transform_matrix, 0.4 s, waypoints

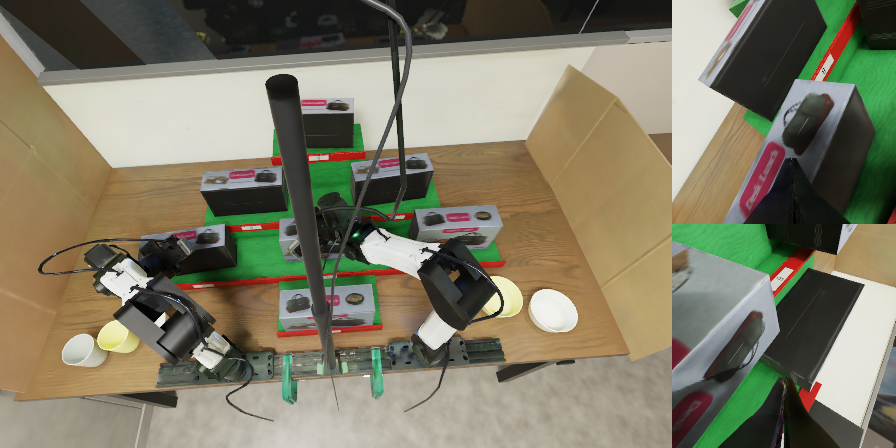R 333 66 194, 55 69 -47, 8 52 85, 0. L 289 369 184, 78 -43 -45, -63 -52 -58, 0. Camera -188 -26 972, 54 -1 -84, -6 -100 -3
right matrix: -0.833 0.081 0.547 0.333 0.504 0.518 0.691 0.066 -0.227 0.851 -0.473 0.194; gripper: 0.000
left matrix: -0.012 -0.626 0.780 0.289 -0.736 -0.523 -0.431 0.369 0.677 -0.579 -0.454 0.184; gripper: 0.000

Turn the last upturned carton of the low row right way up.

right matrix: -0.850 0.010 0.526 0.335 0.427 0.599 0.678 0.207 -0.308 0.801 -0.513 0.188
left matrix: 0.221 -0.569 0.792 0.305 -0.412 -0.790 -0.453 0.501 0.884 -0.226 -0.409 0.194
